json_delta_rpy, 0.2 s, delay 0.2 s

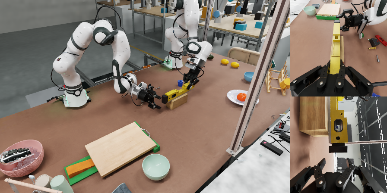R 477 -117 94, 98 22 -1, 2 -2 100, 79. L 465 155 117, 1 -57 -82, -100 -1 0, 33. Camera 1270 -850 857, -67 51 -55, 61 79 -1

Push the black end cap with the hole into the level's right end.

{"right": {"position": {"x": 0.0, "y": -0.1, "z": 10.9}}, "left": {"position": {"x": 2.5, "y": 0.2, "z": -0.1}, "rotation": {"roll": -0.2, "pitch": 0.1, "yaw": 0.3}, "grip": 0.00}}
